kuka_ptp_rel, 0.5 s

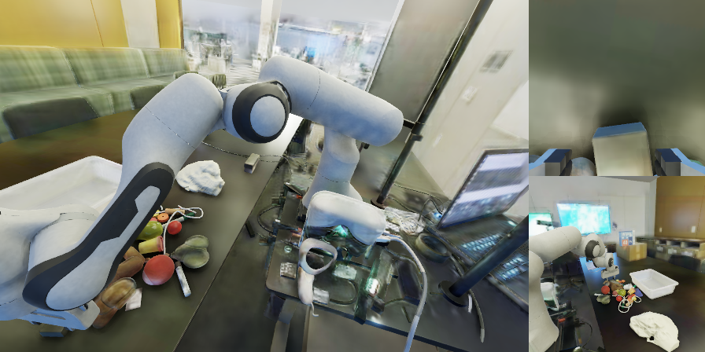R joints 38 75 14 -60 -19 131 -1, 503 543 39, -2 -2 -100, 98 18 -2, 58. Camera 99 640 587, 16 -83 -54, -95 -28 14

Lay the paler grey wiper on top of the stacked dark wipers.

PTP_REL {A1 0.01, A2 1.01, A3 0.05, A4 0.53, A5 -0.06, A6 0.24, A7 -0.06}
GRIP(60.2)
